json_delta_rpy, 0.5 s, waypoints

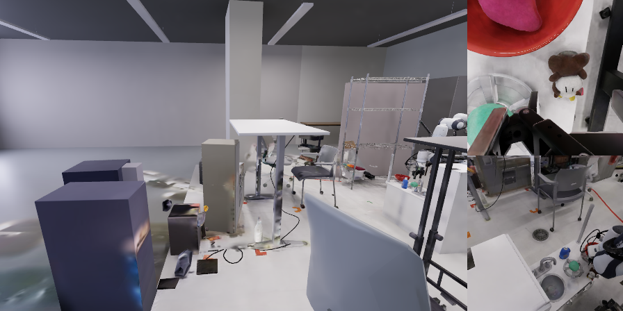R 493 -74 86, -3 -5 -100, -99 -15 4, 77. Camera 2762 2234 971, -4 -97 -24, -100 5 0

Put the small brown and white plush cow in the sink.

{"arm": {"position": {"x": -2.4, "y": -3.9, "z": -73.4}, "rotation": {"roll": -0.1, "pitch": -0.3, "yaw": -0.7}}}
